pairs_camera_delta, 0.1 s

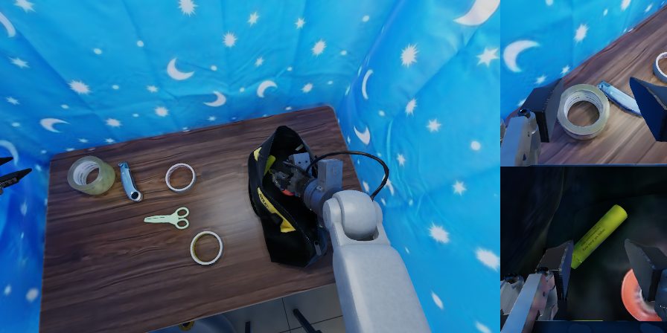R 83 10 704, -38 -28 88, 93 -12 36, 46. L -527 -2 523, 37 -44 82, 88 44 -16, 60. Camera 758, 0 -35 -94

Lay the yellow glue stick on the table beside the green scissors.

R: position x=-14 y=-2 z=+28 rotation rx=-0.1 ry=+0.4 rz=+5.8 grip=+1 | L: position x=+0 y=+0 z=+0 rotation rx=+0.0 ry=+0.0 rz=-0.1 grip=-1
